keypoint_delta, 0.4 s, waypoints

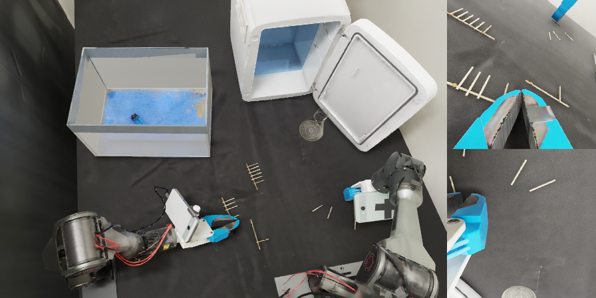R 409 939 208, -1 100 -3, -100 -1 -8, 12. L 45 949 126, 84 46 28, 50 -46 -74, 0. Camera 968, 1 93 36, 100 -1 0

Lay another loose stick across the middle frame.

R522501507505500510497500502 L500500500500499500500499500
